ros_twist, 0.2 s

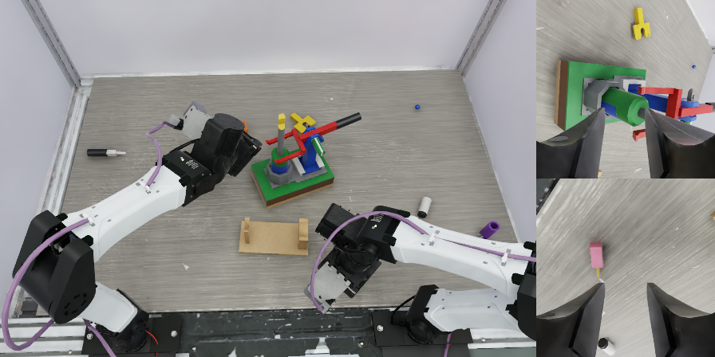R 129 -164 62, 2 14 -99, 71 70 11, 39. L 353 51 187, 79 -20 -57, 33 -65 68, 36. Camera -182 16 959, 51 -1 -86, -3 -100 -1

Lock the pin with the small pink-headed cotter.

right_twist: {linear: {x: -0.048, y: 0.005, z: 0.001}, angular: {x: -0.16, y: 0.03, z: 0.00}}
right_gripper: {position: 0.039}
left_twist: {linear: {x: 0.000, y: 0.000, z: 0.000}, angular: {x: 0.00, y: 0.00, z: 0.00}}
left_gripper: {position: 0.036}
